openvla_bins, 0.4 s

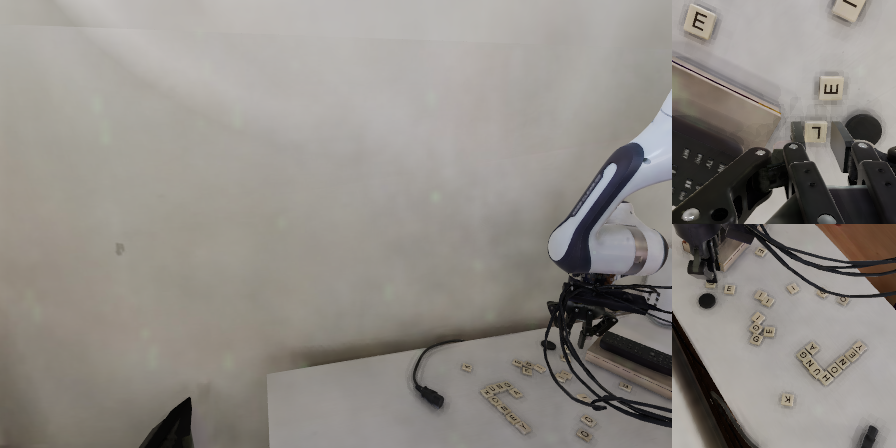R 572 281 787, 1 95 30, -91 -12 41, 26. Camera 545, 0 -95 -30

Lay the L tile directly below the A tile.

128 129 128 128 127 128 77
